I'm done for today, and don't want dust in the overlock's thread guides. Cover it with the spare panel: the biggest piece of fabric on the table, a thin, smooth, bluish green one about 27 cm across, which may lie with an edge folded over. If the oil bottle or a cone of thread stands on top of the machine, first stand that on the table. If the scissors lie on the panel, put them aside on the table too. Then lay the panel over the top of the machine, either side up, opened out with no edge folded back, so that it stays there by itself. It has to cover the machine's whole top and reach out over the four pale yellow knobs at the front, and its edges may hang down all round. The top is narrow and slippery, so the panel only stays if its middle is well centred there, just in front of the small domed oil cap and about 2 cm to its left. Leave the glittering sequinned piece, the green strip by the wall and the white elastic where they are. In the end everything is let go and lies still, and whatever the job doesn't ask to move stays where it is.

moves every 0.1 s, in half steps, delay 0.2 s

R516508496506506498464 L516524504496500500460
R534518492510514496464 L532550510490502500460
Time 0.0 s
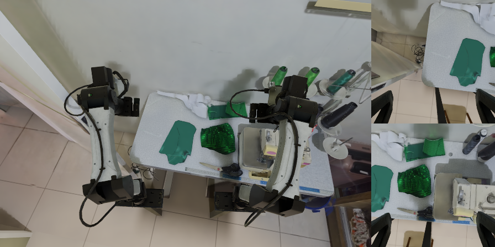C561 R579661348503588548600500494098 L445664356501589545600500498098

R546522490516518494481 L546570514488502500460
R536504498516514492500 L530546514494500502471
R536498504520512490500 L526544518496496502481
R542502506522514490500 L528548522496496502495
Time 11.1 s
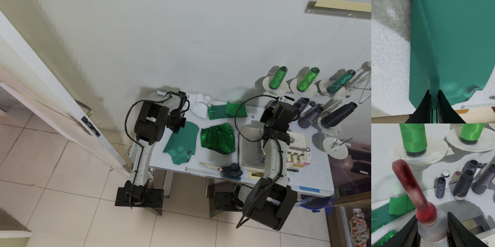C561 R603685371536549580591500459031 L492747372501598479598494481008

R452496532504494498490 L482474490486510494492
R438496540504488498490 L482470496486512492492
R452490534506492498490 L484476496488510492492
R456494532506492498490 L482478492486510492492
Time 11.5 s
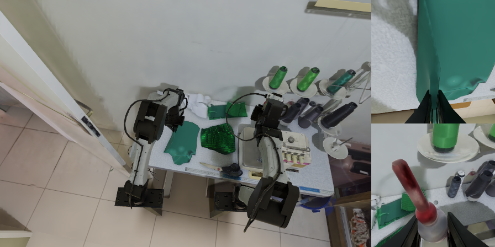C561 R593687375528551581594500467031 L490744373502597476597492477008

R452496534508490498490 L480478490486510492492
R434500542508484498490 L480476494486512492492
R452498532508488498490 L482478494488510492492
R452506530508488500490 L480480494488510492492
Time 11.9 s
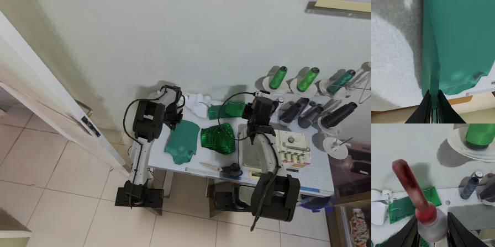C561 R582690380520551583597499476031 L488742374504596472596489474008

R448512530508484500490 L474480494488510490492
R432526532508478500490 L470480498488510488492
R446526522504484500490 L474482496488508490492
R446530520504482500490 L476486496490510488492
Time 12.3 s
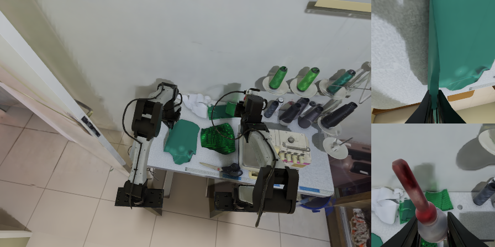C561 R573692385513550586599500485031 L485741375505595469594485471008

R440528524506480498490 L476490496488510488492
R428536528506476498490 L472494498488510486492
R442532520504480498490 L476492498490508488492
R444528520506480500490 L476496496490506488492
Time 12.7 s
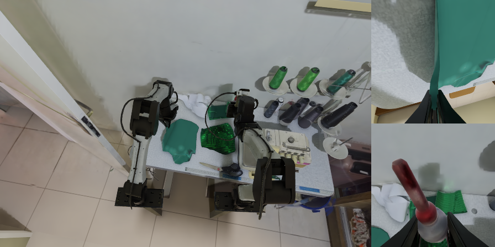C561 R564697389504550587600500496031 L481741377508594467593481468008

R442526522508480500490 L478498496492506488492
R428536526506474500490 L476502500492506488492
R442532518504480498490 L478500496492504490492
R448536516506478498490 L480502498492506488492
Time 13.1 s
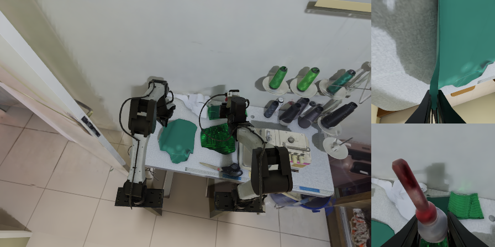C561 R554703392494550586600501507031 L477742379510593464591477467008

R448538518508476500490 L482506498494508488492
R440554520506472500490 L480510500494510486492
R450546512504476500490 L484506496494508488492
R460550508506484500490 L484506498496510488492
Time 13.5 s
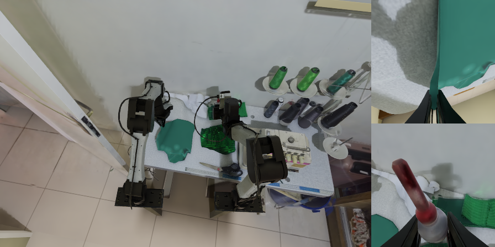C561 R546711395484550585598501518031 L473745380512592463590474465008

R468552510508492500490 L486508496496512488492
R468570510508496500490 L484512498496512486492
R476558506506498500490 L488506500498510488492
R490554504508500500490 L486504502500510488492
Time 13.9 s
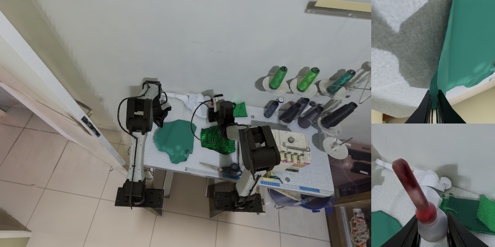C561 R540721397477551583596501526031 L470748381514591461588471462008

R498550506510502500490 L488502502502510488492
R500564506510502500490 L486502506502512486492
R500558500506502500490 L488502506502510488492
R500546500506502500490 L490502504502508488492
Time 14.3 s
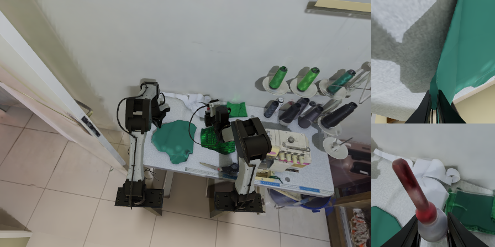C561 R537733397475551583596501528031 L468750381515591461585468458008

R500528504510502500490 L494498502502508488492
R500528506510502500490 L496496502502508488492
R500530502506502500490 L498498500502508488492
R500524502506502500490 L498498500502506488492
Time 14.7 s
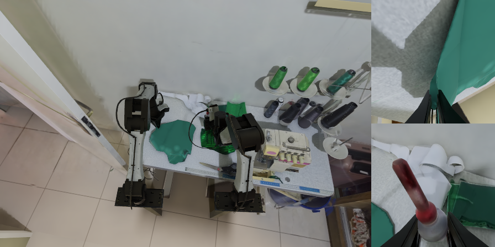C561 R537742397475551583596501528031 L466751382516591461582466454008

R500514504506502500490 L498498500500504490492
R500512504506502500490 L498496498500504490492
R500506504506502500490 L498496496498502492492
R500508504 L496496498498502492492
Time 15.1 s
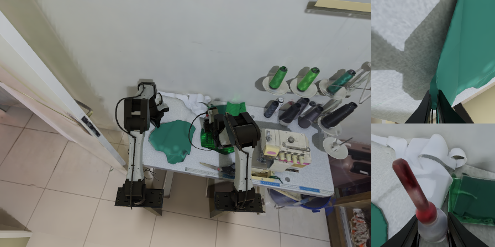C561 R537747396475550583596501528031 L466752383517591462580465451008

R500510504 L494500500498502492492
R500514504 L492500502498500492492
R500510504 L494498500498500494492
R500504504 L498494498498500494492
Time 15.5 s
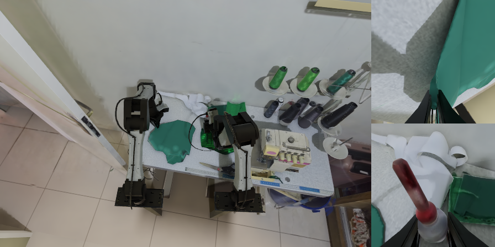C561 R537749396475549583596501528031 L465753383517591462579464451008

L500490496498500494492
L500490496500500494492
L500490496500500494492
L500490496498500494492
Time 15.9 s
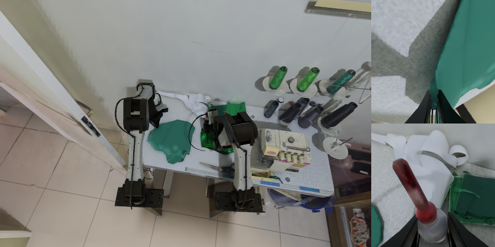C561 R537750397475549584596501528031 L464753383518591462579464451008

L500490496
L502490496
L502492496
L502492496
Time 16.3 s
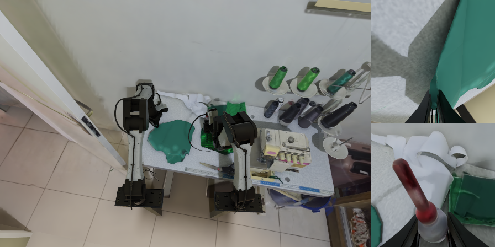C561 R537750397475548584596501528031 L464753383519591462579463451008

L502494498
L500494500
L500496502
L500496504
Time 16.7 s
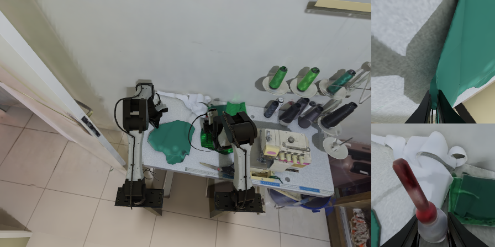C561 R537750397476548584596500528031 L464753382520590461578461451008

L500498504
hold
hold
hold
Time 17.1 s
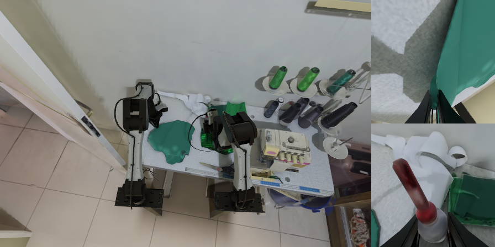C561 R537750397476548584596500528031 L464752383520590461578461451008

R500502500498500500532 L504500504504516502492
R500502500498500500532 L508500510508532504492
R500502498498500500527 L512500514512546506492
R500504496 L514504512512554510492
R506486476 L514508510512558510492
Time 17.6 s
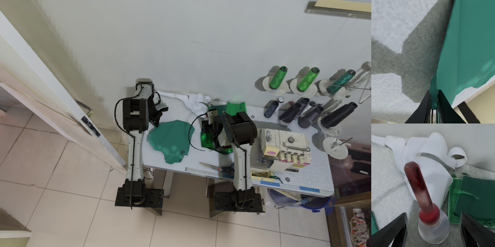C561 R537749397476547585596500527061 L464751384518591463575463445008

R512470456 L510510510512558510492
R518450436 L508512516514556510492
R522424440 L506512520516554510492
R516430462508500502500 L504510520514542508492
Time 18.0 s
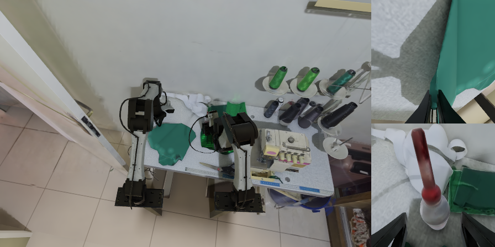C561 R538750392476551583596500527062 L468751385507593464559467426008

R518442464496498498500 L508510520516544506492
R524456460484498494500 L512508518516548506492
R526462456468496490500 L518508516520554506492
R522472456458492486500 L526500518522556504492
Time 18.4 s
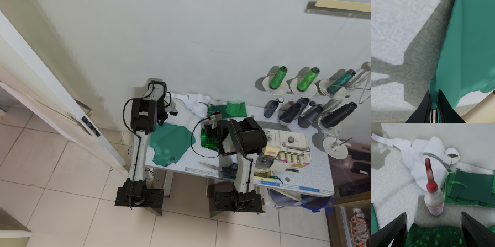C561 R541740385477550584596500527062 L470753387498595468542471414008

R518494452448490484500 L530492524526558504492
R520506446440490482500 L532486530528558502492
R522510438438490482500 L534488528526558500492
R524506434436490482500 L536490524522558500492
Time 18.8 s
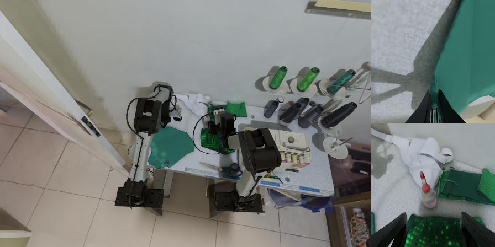C561 R544732383479562576596498528062 L474755386490596473518475405008

R524500432438490484500 L540492520518558500492
R526494432438490484500 L542492514514558500492
R526488428440490484500 L546490510512558500492
R528484428440490484500 L546488506512558500492
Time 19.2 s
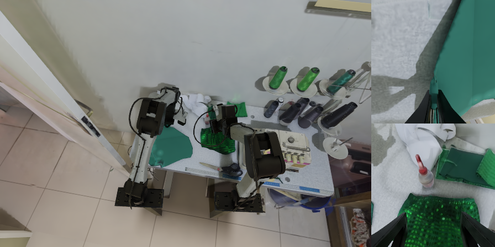C561 R547730379484581557595497532062 L480756386486597482491480402008

R530488426438490482500 L548486502512560500492
R532492424436492482500 L548486498512560498492
R526504430448494486500 L550486496512558498492
R518510436462496492500 L550486496510558498492
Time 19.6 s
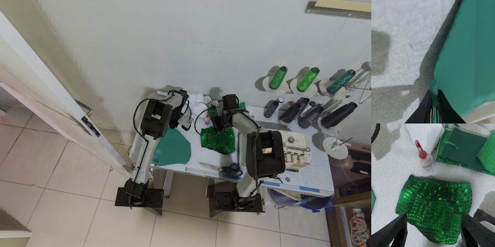C561 R550725375488592537593498536062 L487756384483598486463481409008

R514510448476498496500 L548486496510554498492
R510506464484498498500 L544488496510550498492
R508504476490498498500 L536488496510542498492
R508502480492500500500 L522486504512530500492
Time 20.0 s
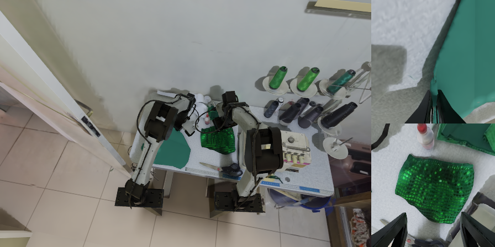C561 R552725370492597522592499538062 L495756381482598491440481422008

R506500484494500500500 L520486506512524500492
R504500490 L518486506512522500492
R500498494 L520486504510522500492
R498498498 L522486502510522500492
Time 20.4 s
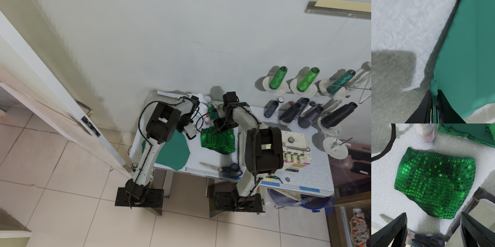C561 R553726368493598519592500538062 L498757379482598493429482432008

L522484502510520500492
L520486500510520500492
L516484504510516500492
L510486508510510498492
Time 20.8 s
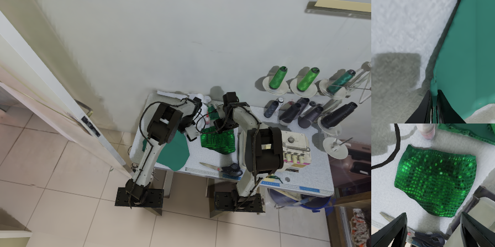C561 R553726367493598518592500539062 L501757377481598495423482439008

L506486510510506500492
L504486510510504500492
L504486510510504500492
L504484510510504500492
